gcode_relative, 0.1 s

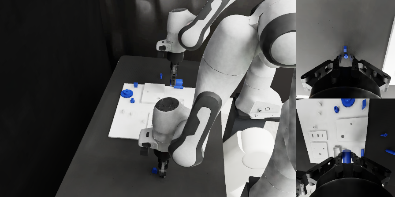R 378 -263 115, -1 13 -99, 3 -99 -13, 31. L 378 188 24, 0 -1 -100, 3 -100 1, 33. Camera 345 798 880, 11 -76 -64, -99 -15 0

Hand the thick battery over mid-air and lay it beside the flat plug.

T1 G91 G1 X4.7 Y10.2 Z2.2 A2.4 B0.0 C-0.1 S0.0
T2 G91 G1 X0.0 Y-0.1 Z4.9 A0.0 B0.0 C0.0 S33.0
